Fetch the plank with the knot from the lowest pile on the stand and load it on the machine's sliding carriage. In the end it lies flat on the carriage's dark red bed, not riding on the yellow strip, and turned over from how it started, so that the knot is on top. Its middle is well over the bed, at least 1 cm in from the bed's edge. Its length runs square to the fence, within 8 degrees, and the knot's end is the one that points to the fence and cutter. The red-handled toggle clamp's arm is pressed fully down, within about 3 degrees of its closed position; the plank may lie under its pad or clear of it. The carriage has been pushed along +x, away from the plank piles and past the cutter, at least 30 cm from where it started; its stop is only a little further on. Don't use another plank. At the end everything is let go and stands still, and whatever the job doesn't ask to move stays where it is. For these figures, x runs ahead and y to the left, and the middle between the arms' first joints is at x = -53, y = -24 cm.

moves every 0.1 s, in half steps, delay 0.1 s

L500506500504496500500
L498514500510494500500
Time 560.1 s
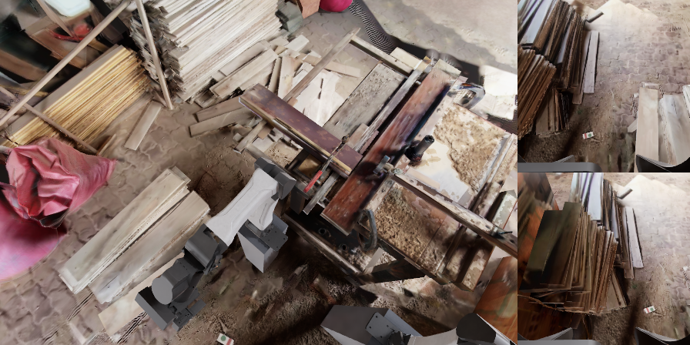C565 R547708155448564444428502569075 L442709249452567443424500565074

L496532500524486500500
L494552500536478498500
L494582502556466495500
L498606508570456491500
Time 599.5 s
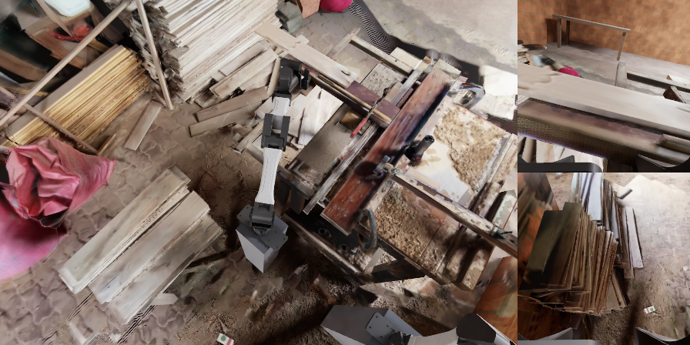C565 R547708155448564444428502569075 L554761496554515583584482448074

L486496510504492500500
L490496506
L492498504
L494498502
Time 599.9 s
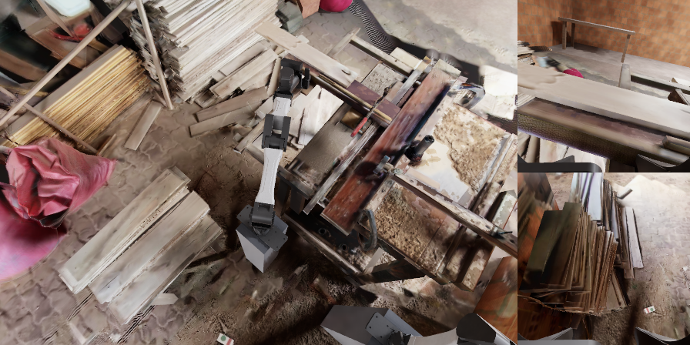C565 R547708155448564444428502569075 L554761497551514585586483451074

hold
hold
hold
L496478500504504500500
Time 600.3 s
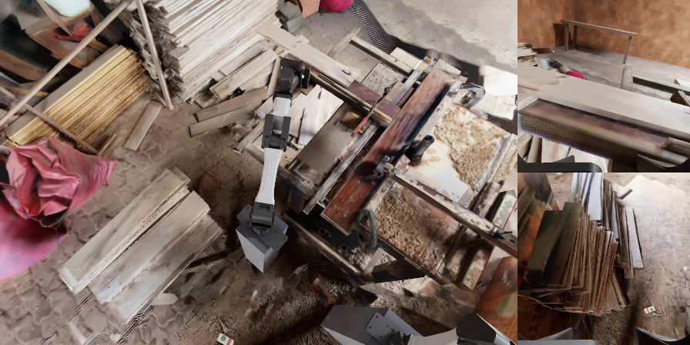C565 R547708155448564444428502569075 L553760498550513586586483452074

L496458500506504500500
L496442496506506500500
L494424492506506500500
L490422478504508500500
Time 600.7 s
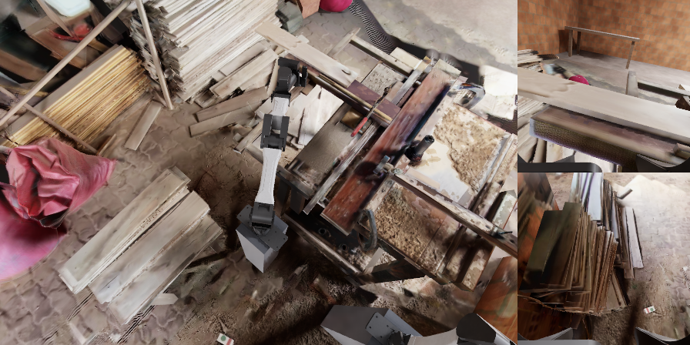C565 R547708155448564444428502569075 L550758499548510587587484454074

L488418468502508500500
L483420456502510500500
L483426450502510500500
L487442442500512500500
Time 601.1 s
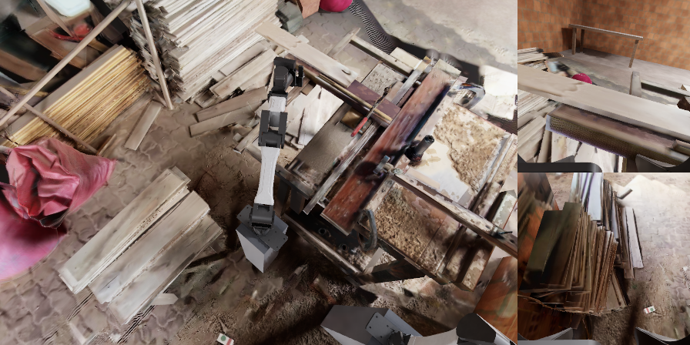C565 R547708155448564444428502569075 L544755495546512588588484456074

L491454438500514500500
L499460442500514500500
L503460448500514500500
L512454464502512500500
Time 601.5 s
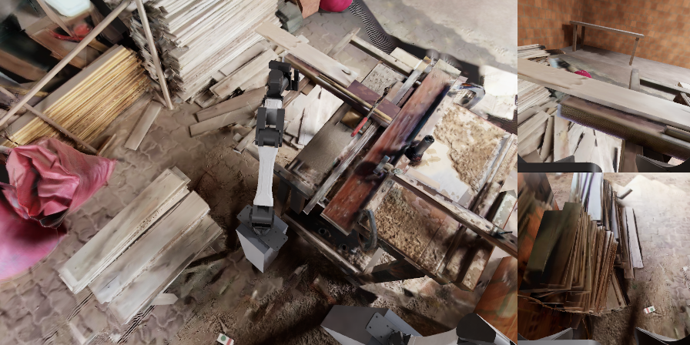C565 R547708155448564444428502569075 L539754488546515588588482457074

L518450476504512500500
L520450484504512500500
L520454484504512500500
L520458484502512500500
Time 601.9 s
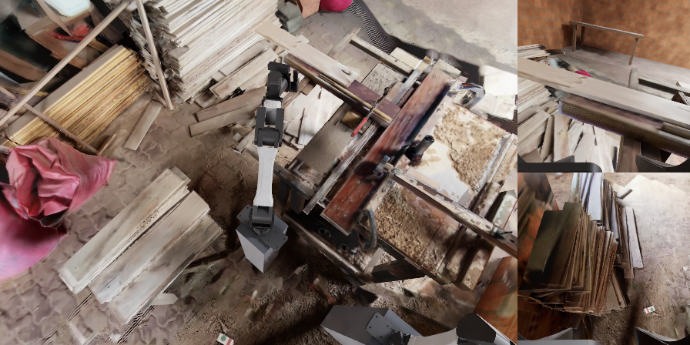C565 R547708155448564444428502569075 L538753487546514588588482456074

L520458482502512500500
L518462486502510500500
L514476488500508502500
L508498492
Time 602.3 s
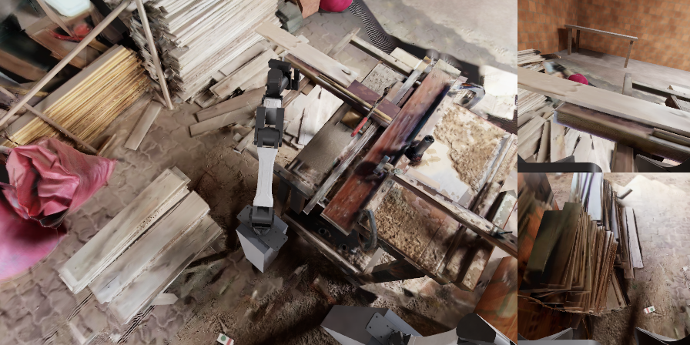C565 R547708155448564444428502569075 L540747486549511586586483453074

L502520494492502502500
L500530494490500502500
L498526496492500500500
L498520498
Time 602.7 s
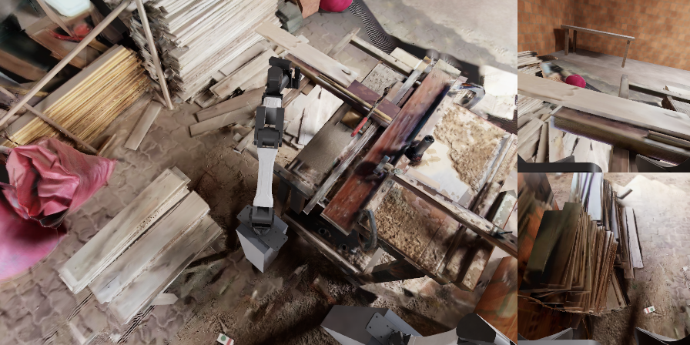C565 R547708155448564444428502569075 L540746485551512585586484451074

L498514500
L500512502
L500512502
L500510502
L500510502
L500510502
L500510502
L500510500
L500508502
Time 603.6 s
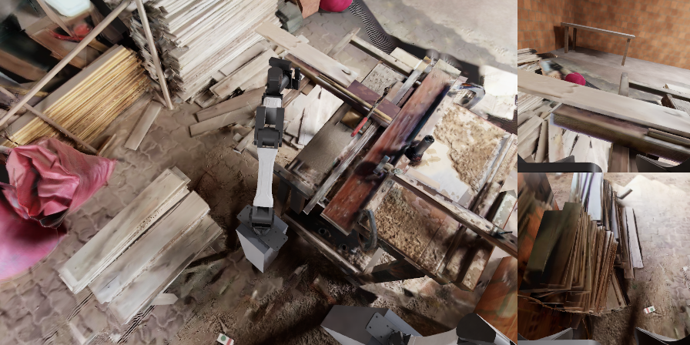C565 R547708155448564444428502569075 L540747485551513585586483451074

L500506502
hold
L500496502
L500490502
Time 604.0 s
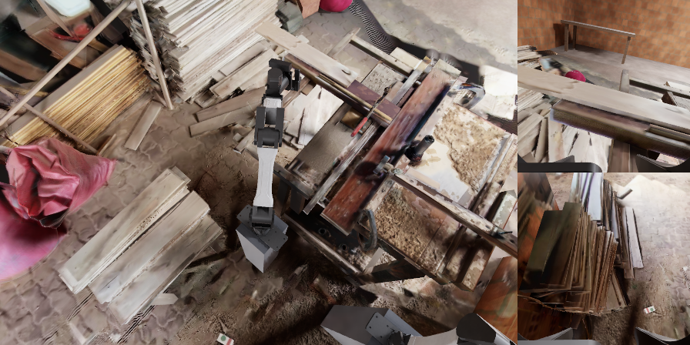C565 R547708155448564444428502569075 L540749484551514585586483451074

L502490502
L502490502
L500490502
L500490502
L500490502
L500490502
L500490502
L500492502
L500492502
L500492502
L500494502
L500494502
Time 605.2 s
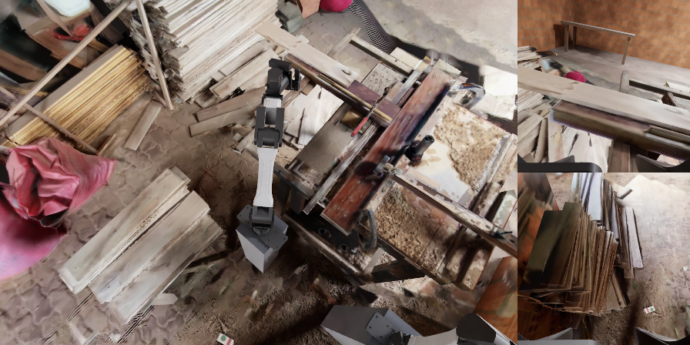C565 R547708155448564444428502569075 L540748485551514585586483451074

done
